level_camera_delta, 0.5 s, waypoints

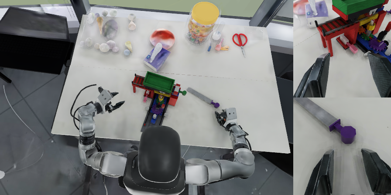R 397 966 328, -16 53 83, 98 -2 20, 35. L -109 835 348, 73 38 56, 61 0 -79, 47. Camera 993, 2 92 39, 100 -2 0

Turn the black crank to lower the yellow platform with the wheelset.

R502496503502501499501 L500500500500500500501
